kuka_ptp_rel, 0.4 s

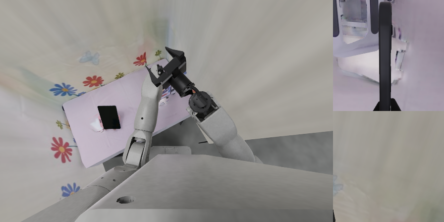R joints -2 -19 37 132 1 -26 2, 456 87 633, 74 66 9, 62 -73 29, 90. L joints 11 -3 -9 -83 -84 41 87, 569 83 226, 9 -13 -99, -86 -52 -1, 6. Torso joints -41. Base. Head 0 72. Camera 159 59 970, 30 -1 -95, 1 -100 1

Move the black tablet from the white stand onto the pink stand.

R: GRIP(89.5)
L: PTP_REL {A1 4.90, A2 -1.66, A3 -1.86, A4 6.44, A5 1.99, A6 1.91, A7 -0.97}
L: GRIP(0.0)
